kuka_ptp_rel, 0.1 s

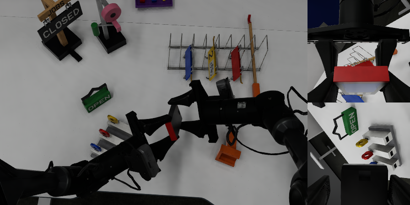R joints 6 98 -53 70 58 0, 313 -94 188, 14 83 -55, -58 -38 -72, 65. L joints -57 104 -35 -5 -60 48, 262 -72 212, 61 -79 -8, -59 -38 -71, 48. Camera 4 -54 954, 40 3 -92, 7 -100 0

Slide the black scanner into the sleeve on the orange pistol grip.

R: GRIP(65.9)
L: PTP_REL {A1 0.01, A2 0.10, A3 0.01, A4 0.02, A5 -0.12, A6 -0.02}
L: GRIP(5.0)
